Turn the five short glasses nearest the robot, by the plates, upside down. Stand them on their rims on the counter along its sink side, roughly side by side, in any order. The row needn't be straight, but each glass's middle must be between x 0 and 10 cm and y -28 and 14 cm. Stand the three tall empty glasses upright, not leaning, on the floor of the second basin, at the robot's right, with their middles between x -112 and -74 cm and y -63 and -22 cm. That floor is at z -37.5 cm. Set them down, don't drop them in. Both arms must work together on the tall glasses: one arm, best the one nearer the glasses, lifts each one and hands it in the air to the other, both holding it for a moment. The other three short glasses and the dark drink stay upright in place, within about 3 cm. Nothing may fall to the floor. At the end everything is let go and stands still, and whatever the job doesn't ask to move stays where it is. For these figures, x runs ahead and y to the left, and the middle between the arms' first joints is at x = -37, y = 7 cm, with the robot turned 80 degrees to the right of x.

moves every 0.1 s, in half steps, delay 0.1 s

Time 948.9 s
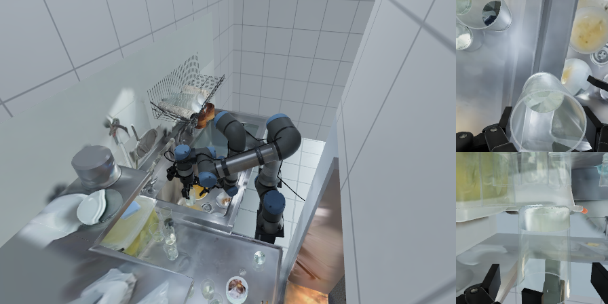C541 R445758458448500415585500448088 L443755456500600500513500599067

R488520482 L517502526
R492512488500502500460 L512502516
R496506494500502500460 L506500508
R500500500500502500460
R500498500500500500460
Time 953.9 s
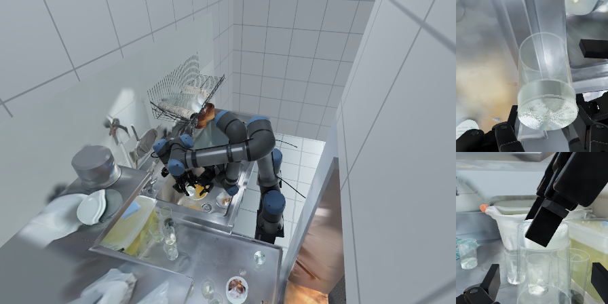C541 R446756460447501415415500553088 L446750454544586476547500588054

R502494506 L496492494
L498498498
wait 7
L504502488
L515508458502500502490
L534514417
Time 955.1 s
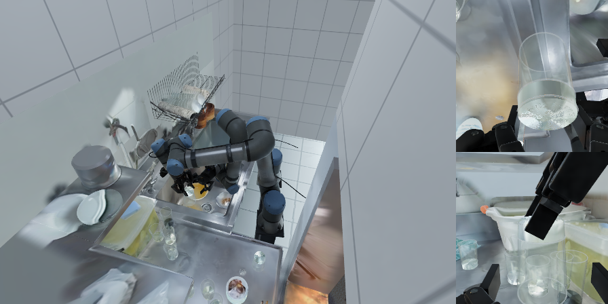C541 R446755461447501415415500553088 L445748452544587476547500588054

L556520379504500504490
L583530354504502506490
L611540340504502506490
L637548339
L659554349500500504490
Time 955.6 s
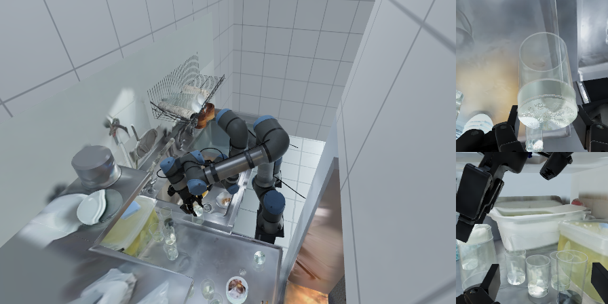C541 R446755461447501415415500553088 L462755422541589478548499588054

L677562369
L686566398498500502490
L686570426496500498490
L675570451496500496490
L655566473496498494490
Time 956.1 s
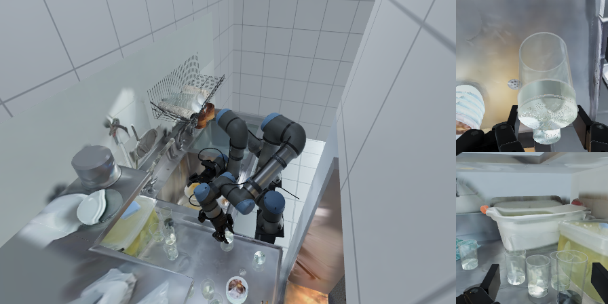C541 R446755461447501415415500553088 L503770396541589477548501588054

L626556490498498494490
L594544502
L558528505500500496490
L526512503
L506504500
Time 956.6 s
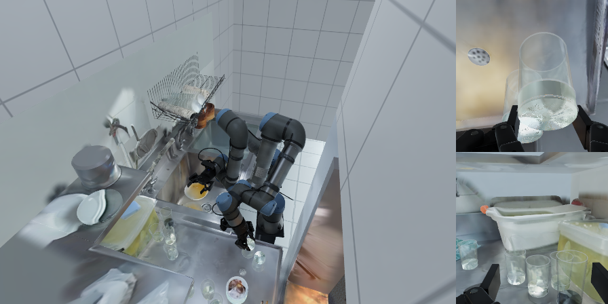C541 R446755461447501415415500553088 L526780394544587477547500588054

hold
hold
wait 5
L500508500498498502490
L500516500
L500520500
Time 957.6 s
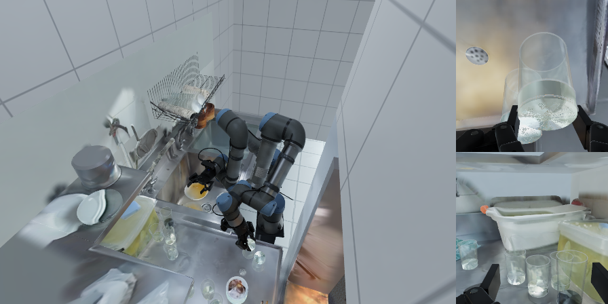C541 R446755461447501415415500553088 L527781394544587476546501589054

L500518500
L500514500
L500510500
L500506500500500500521
L500504500502500500521
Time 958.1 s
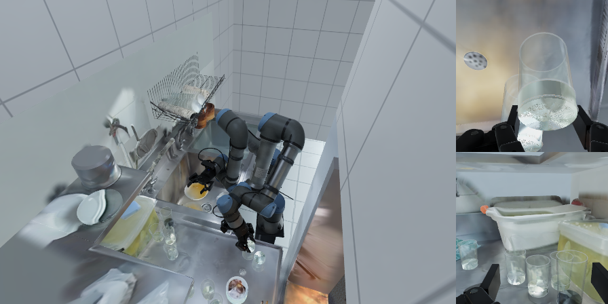C541 R446755461447501415415500553088 L527785394544587476546501589055

L502504502502500500521
L502502502502500500516
L500488500
L500476500
L500468498
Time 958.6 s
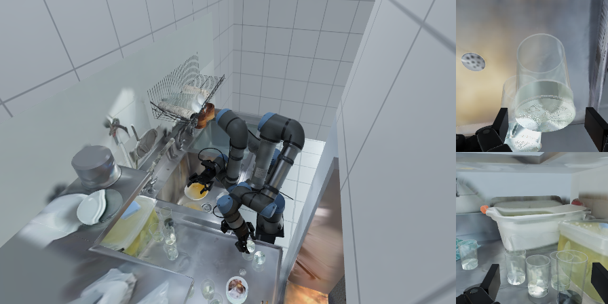C541 R446755461447501415415500553088 L527784394544587477546500589075

L500468498
L500468498500500500512
L498466498500500500512
L500478500500500500512
L498490500
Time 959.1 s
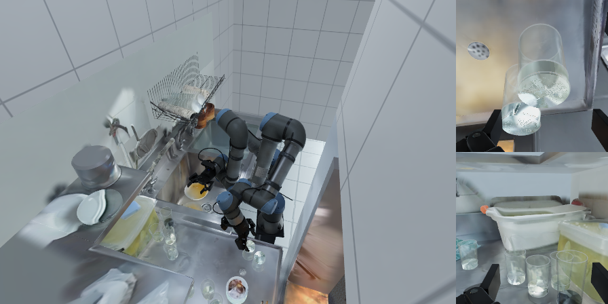C541 R446755461447501415415500553088 L527777394544587477546500589086

L500498500
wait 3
L488498492502500502500
L455492469506500510500
L409488434514498520500
L368488399519498530500
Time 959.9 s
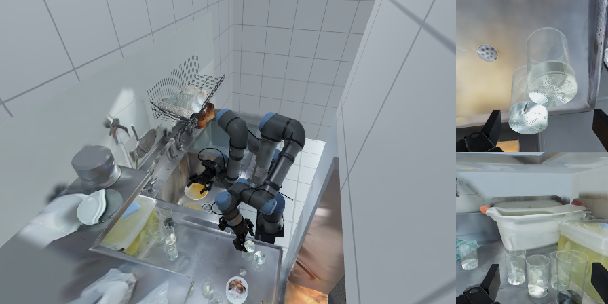C541 R446755461447501415415500553088 L522776391541589479546500589087

L342494373523498538500
L329502355523500542500
L333510347521500542500
L351518353517502538500
L382522380511502530500
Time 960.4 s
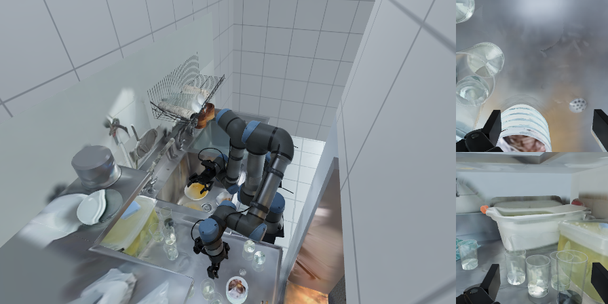C541 R446755461447501415415500553088 L486775361512599495546499589087

L426518421508502520500
L467510465504500508500
L492502490
hold
hold
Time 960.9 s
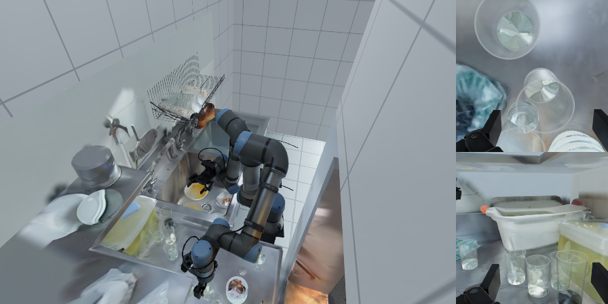C541 R446755461447501415415500553088 L474778347500600500546500589087

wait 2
L500510500
L500520500
L500528502
L500528502
L500526502
L502526502
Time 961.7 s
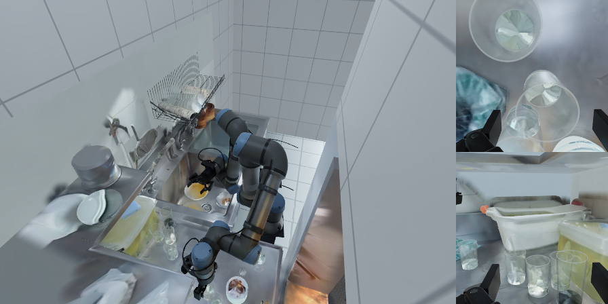C541 R446755461447501415415500553088 L473782347500600500546500589087

L502520502
L502518502
L500516502
L500518502
L500512502
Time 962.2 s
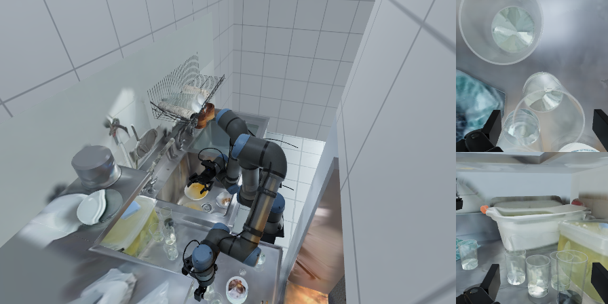C541 R446755461447501415415500553088 L473786347500600500546500589087

L502508502500500500460
L502504502500500500460
L500504502500500500460
L500502500500500500460
L500502500500500500460
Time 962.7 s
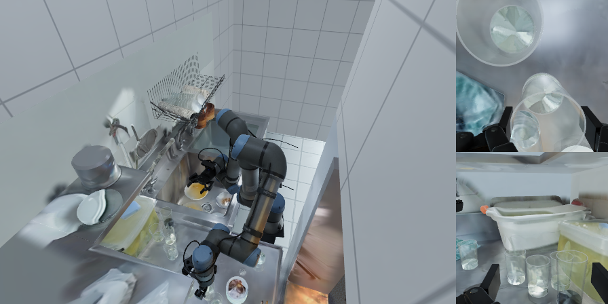C541 R446755461447501415415500553088 L473787347500600500546500589067

L502502500500500500460
L500490504500500500460
L498478506
L496468508
L492464504
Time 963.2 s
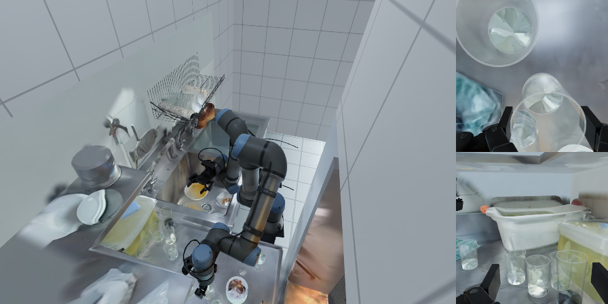C541 R446755461447501415415500553088 L473786348501600500546499589067

L494476502
L496486500
L498496498
L498496498
hold
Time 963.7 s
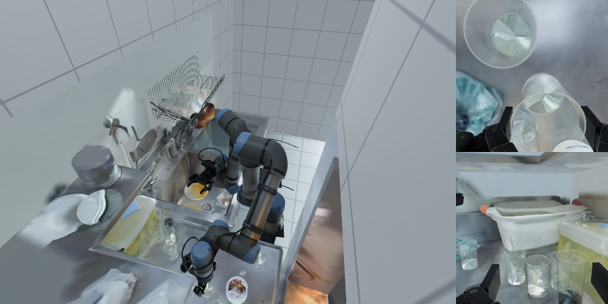C541 R446755461447501415415500553088 L473782349500600500546500589067

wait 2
L475480546
L435448633
L425438673500498500490
L456462615
L491492536
